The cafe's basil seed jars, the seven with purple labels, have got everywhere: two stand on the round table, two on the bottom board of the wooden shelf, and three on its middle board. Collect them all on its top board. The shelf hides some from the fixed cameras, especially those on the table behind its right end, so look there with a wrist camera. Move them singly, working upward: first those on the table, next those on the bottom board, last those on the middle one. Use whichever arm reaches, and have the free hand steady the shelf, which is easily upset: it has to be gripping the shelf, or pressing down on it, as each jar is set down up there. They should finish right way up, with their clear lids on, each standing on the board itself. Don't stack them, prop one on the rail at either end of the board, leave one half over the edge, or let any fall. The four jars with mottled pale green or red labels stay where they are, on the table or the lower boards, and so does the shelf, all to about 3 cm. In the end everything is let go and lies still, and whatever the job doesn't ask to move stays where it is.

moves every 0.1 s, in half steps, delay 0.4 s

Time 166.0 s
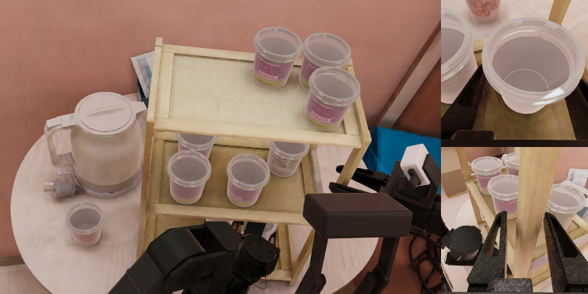C548 R561661376413513547547499588035 L546728394532534588594500466062

L500502498500500500492
L502498498
L502496498
L502488498
L500486498
L502486498
L502490498
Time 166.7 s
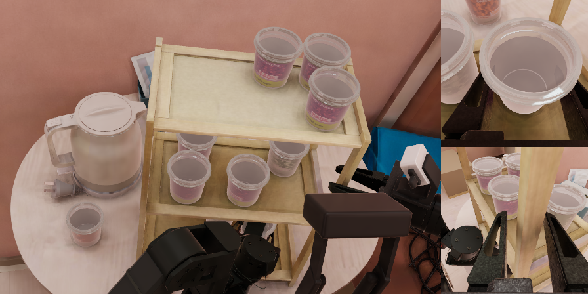C548 R561661375413513547547499588035 L546728394532534588594500466057

L502496498
L502496498
L502496498
L502496498
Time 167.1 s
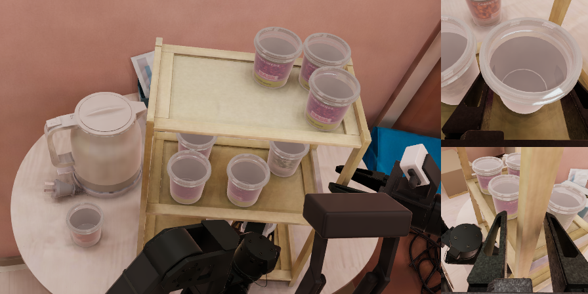C548 R561661375413513547547499588035 L545727394532535588594500466057

L502496498
L502498498
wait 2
R500500500500500500478 L504498484502500498490
R500500500500500500478 L506496469506500499490
R500500500500500500489 L508496455504506499490
R500500500500500500492 L503500450500508500490
R500500500500500500492 L493498447498512502490
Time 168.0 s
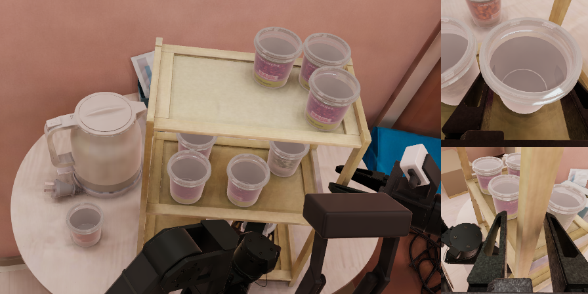C548 R561661375413513547547499588030 L545726394531534589594500467057

R500500500500500500492 L489492444498516502490
L484486437494522501490
L481484431492526503490
L477470432494528503490
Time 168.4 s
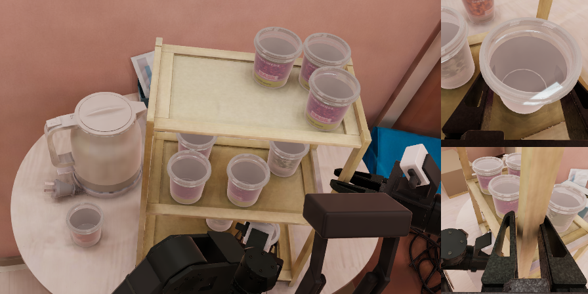C548 R561661375413513547547499588021 L546725386534532588593500464057

L479462435496530503490
L481462447497524504490
L484454455500522502490
L487442460502524498490
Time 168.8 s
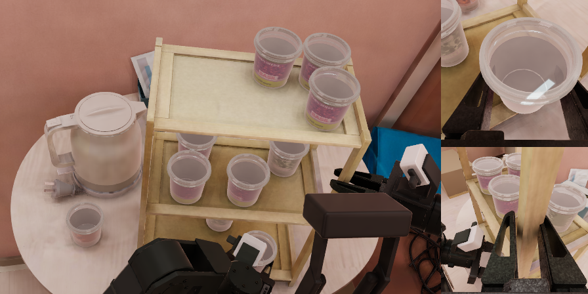C548 R561661375413513547547499588021 L543723374547536581587499450057

L487432462503524496490
L489456476502514498490
L490452483503510496490
L491446479502514498490
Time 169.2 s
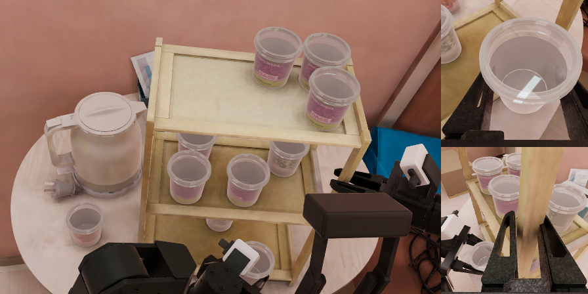C548 R561661375413513547547499588021 L540714364560538570576500435057

L489424474503516494490
L494444485503508494490
L493446489503506496490
L492442483502510500490
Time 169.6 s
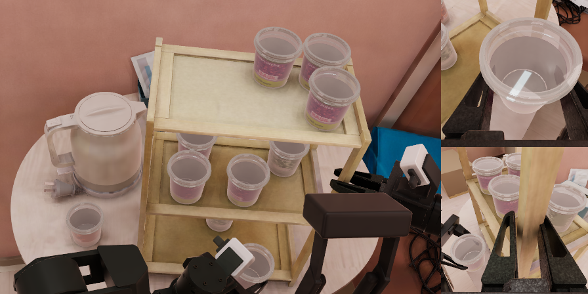C548 R561661375413513547547499588021 L538706358568538562567500426057

L491418481503510496490
L493440491503506494490
L491444495
L486440496500504500490
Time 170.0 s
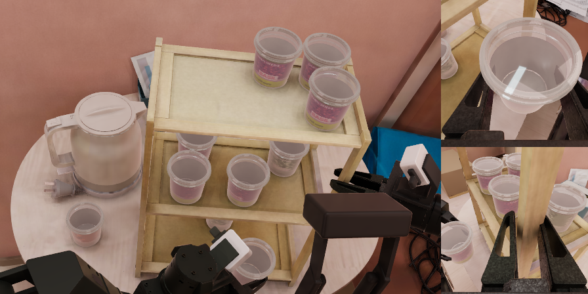C548 R561661375413513547547499588021 L536695354573537557562500421057

L484420496
L490438501
L490444503502502498490
L487438504
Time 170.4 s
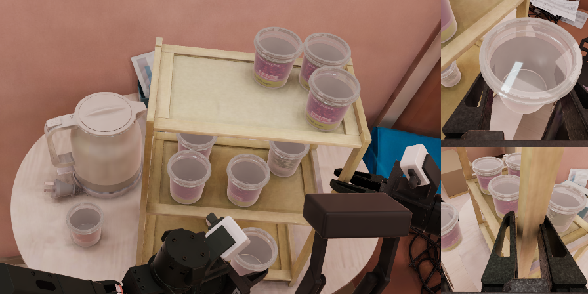C548 R561661375413513547547499588021 L534684352576536554558500419057

L483422506
L487438504
L487444504
L483440504
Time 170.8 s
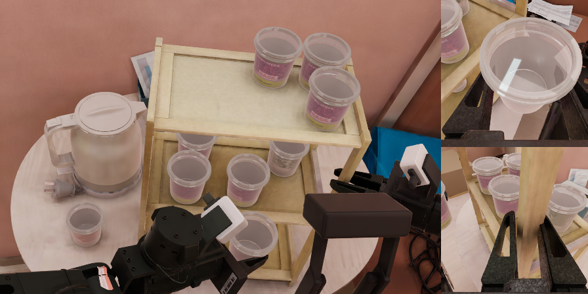C548 R561661375413513547547499588021 L532673351577535553556500417057

L481422506
L487442506
L489444507
L487438508
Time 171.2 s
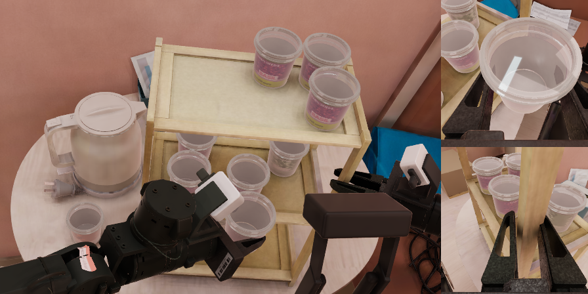C548 R561661375413513547547499588021 L529662352577535553556500417057

L484422512
L489446509
L494450515502496498490
L495444520
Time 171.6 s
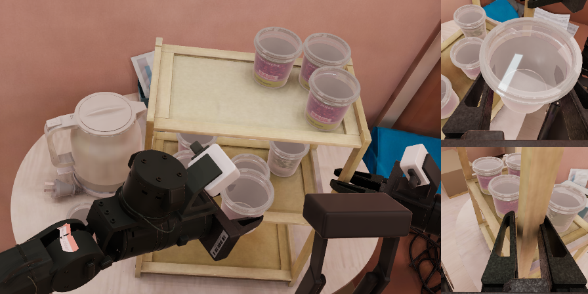C548 R561661375413513547547499588021 L526651352577535553556500417057

L497436524502496498490
L501440538502492498490
L507448551500492500490
L511460556500492500490
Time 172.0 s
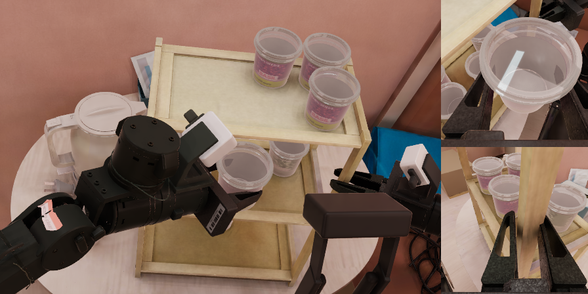C548 R561661375413513547547499588021 L524638354577535553557500418057

L516478563502492500490
L521494567500494500490
L520500561
L521508553500496502490
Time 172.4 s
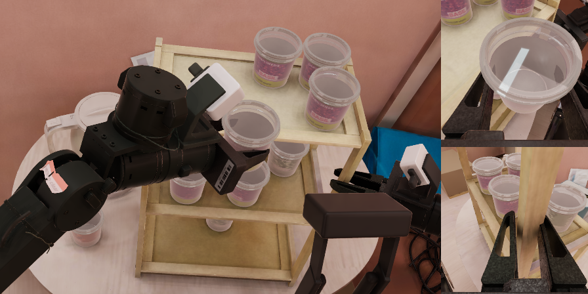C548 R561661375413513547547499588021 L524627362575534557560499420057

L521508541
L518506533
L514502528500498500490
L508500519
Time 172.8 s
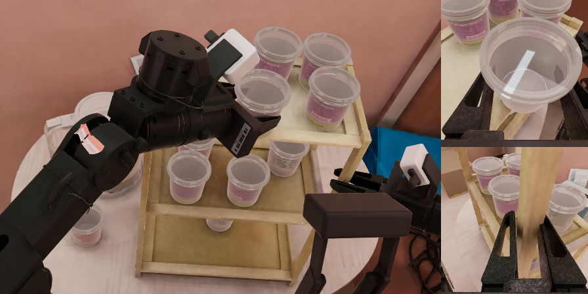C548 R561661375413513547547499588021 L528625372573534559563499422057

L510502513
L511504512
L511504512
L512506514
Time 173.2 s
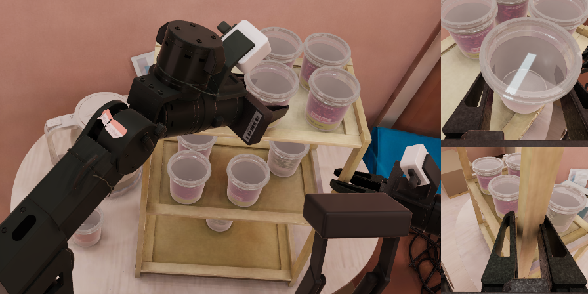C548 R561661375413513547547499588021 L531626379572534560564500423057

L512504514
L513502512
L509500507
L506498503
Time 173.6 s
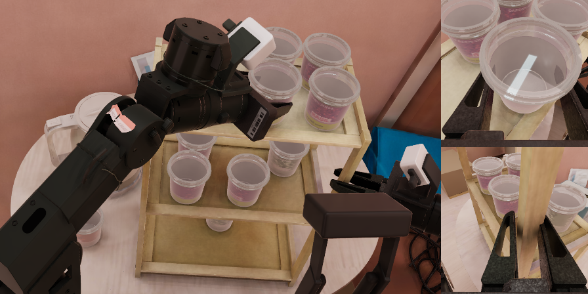C548 R561661375413513547547499588021 L533627381572535560564500423057

hold
hold
hold
hold
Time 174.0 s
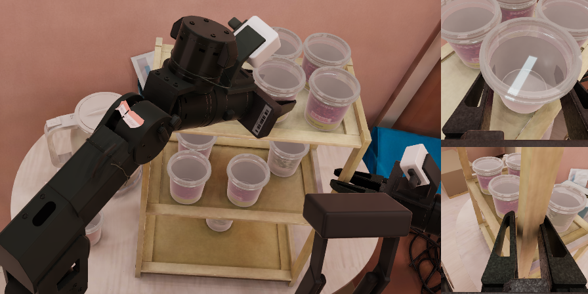C548 R561661375413513547547499588021 L534628383572535560564500423057

L504506501
L506512501
L506518501
L504514501
L502506498
L504502499
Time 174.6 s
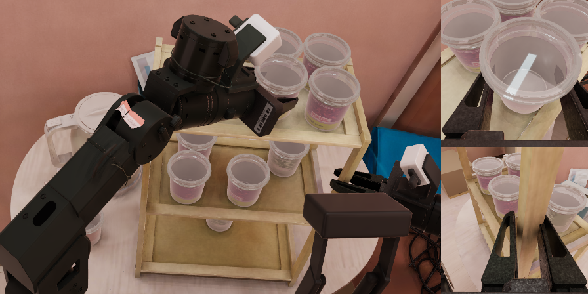C548 R561661375413513547547499588021 L535627383572533561564500423057

L502504498
L502508498
L500508498500498500514
L498504498500500500510
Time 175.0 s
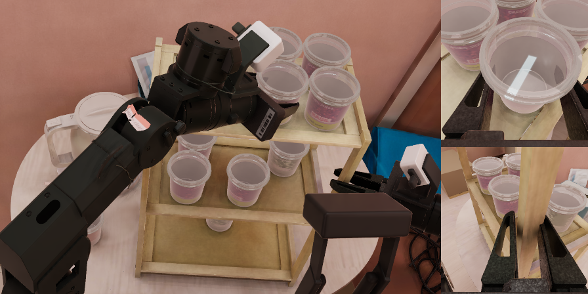C548 R561661375413513547547499588021 L536630383572534560564500423057

L498500498500500500506
hold
hold
hold
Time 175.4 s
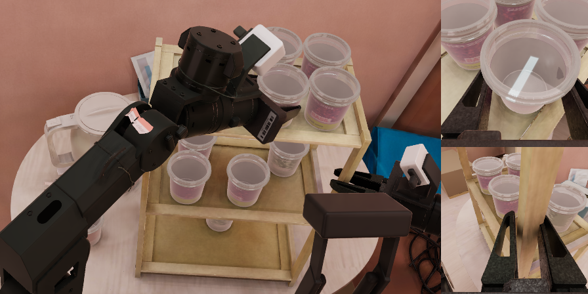C548 R561661375413513547547499588021 L536631383572534561565500424063

L483500488
L469498474
L455492458
L448488449500496498500
L464494465
L471498458502490498500
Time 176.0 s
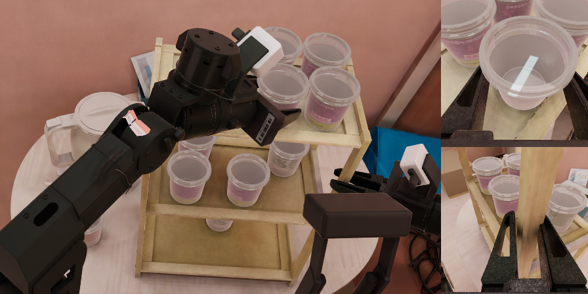C548 R561661375413513547547499588021 L536631383572534561565500424066

L471506448502486498500
L471504430503488496500
L467510433505482495507
L468524435504480497507
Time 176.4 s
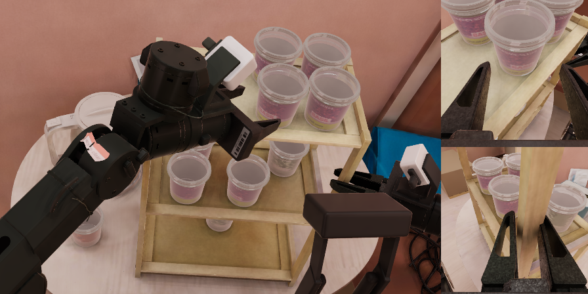C548 R561661375413513547547499588021 L527628374570532564567500426066

L482528453500488500505
L488544472500488498500
L481562489502476498500
L483564490502480502500
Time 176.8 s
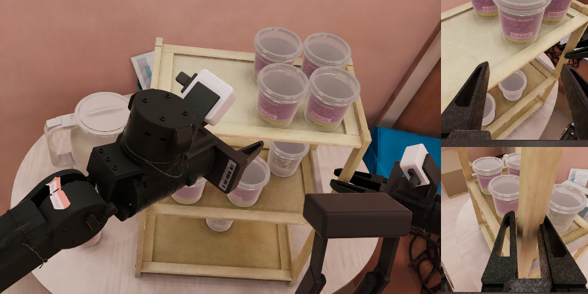C548 R561661375413513547547499588021 L520629364562529573576500435069

L492564499502482500500
L490568511502476498500
L492568513500478502500
L494568517500478502500
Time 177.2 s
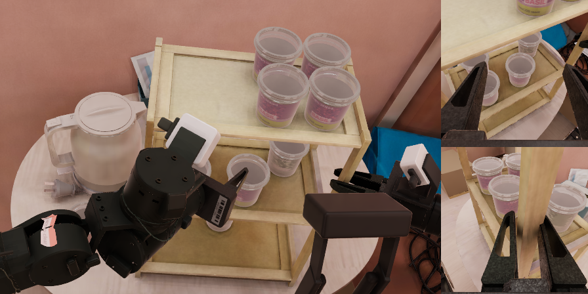C548 R561661375413513547547499588021 L515638359549527583586500449073

L493572523502474500500
L491572521502476502500
L491574521501476504500
L487570524502476502500
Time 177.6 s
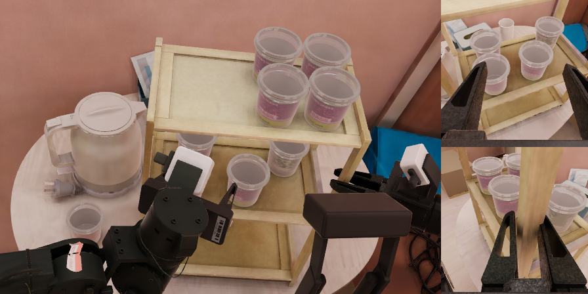C548 R561661375413513547547499588021 L513650361535525590593499464073

L489560521502480502500
L490550517502482502500
L492542515502484502500
L492538513500488502500
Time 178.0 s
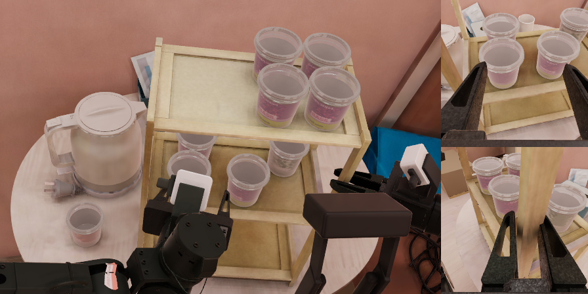C548 R561661375413513547547499588021 L511662365519523596598498481073

L492530511500490502500
L493518507500494500500
L495516505500494500500
L493516505502494500500
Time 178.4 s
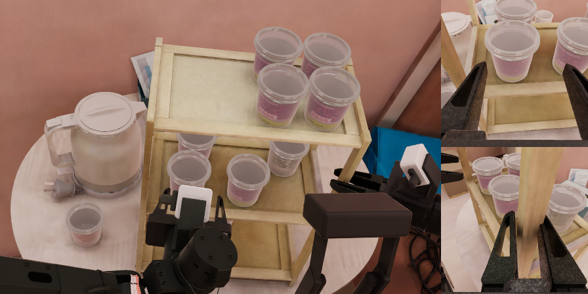C548 R561661375413513547547499588021 L510671368508521597600499492073

L495518505502494502500
L493518505500494502500
L495518507500494502500
L495516507500494502500
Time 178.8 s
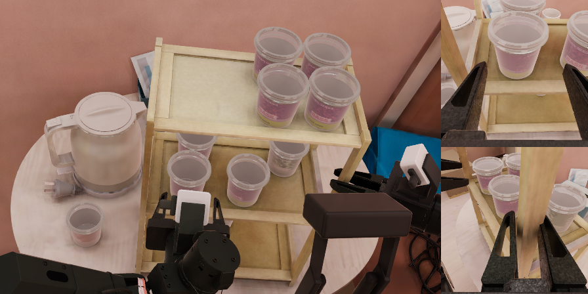C548 R561661375413513547547499588021 L509674369504521598600498497073

L496512503
L496504501
hold
hold
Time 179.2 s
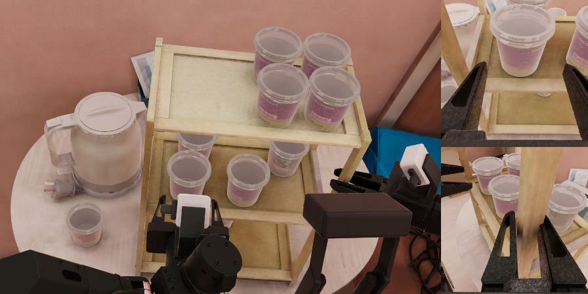C548 R561661375413513547547499588021 L509677370500520598600499500073

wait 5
L500504516
L500506532
L498508542
L498508544
L496506542
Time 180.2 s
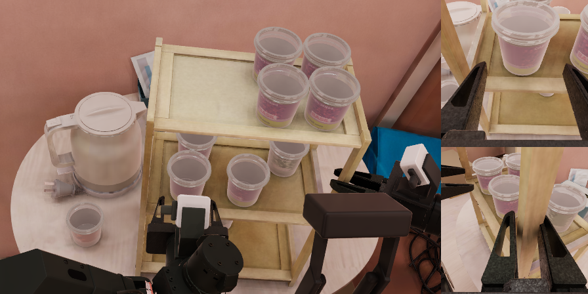C548 R561661375413513547547499588021 L508678371499520598600499501073

L497506536
L499502524
L502502518
L502502518
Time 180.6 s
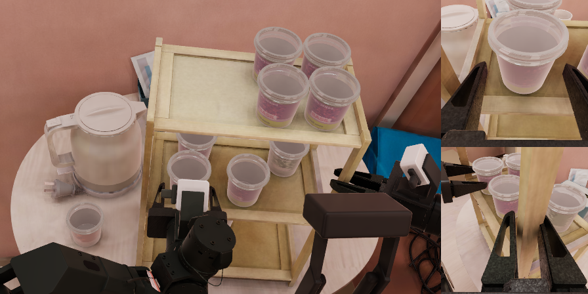C548 R561661375413513547547499588021 L508679379499520598600499502073

L500502512
L501498506500500500477
L502498502500500498477
L502498502500500498486
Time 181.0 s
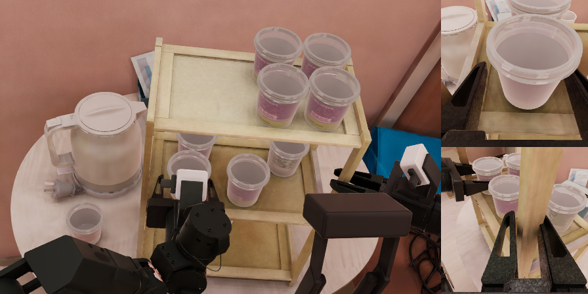C548 R561661375413513547547499588021 L507681383498521598600500502073

L502500500500500500492
L502500500500500500493
L504498501500502500493
L504494501
